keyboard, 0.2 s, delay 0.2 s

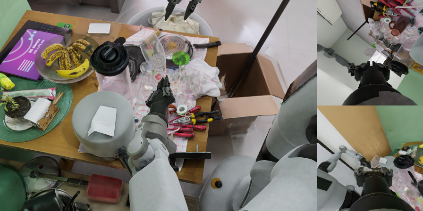R 48 592 680, -42 40 -81, -62 53 58, 88. L 19 713 538, 16 17 97, -81 59 3, 11. Camera 1040, 0 85 52, 100 0 0

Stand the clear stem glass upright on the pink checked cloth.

R> a1 r2 s1 q1 x1 L> i1 e2 j9 x11
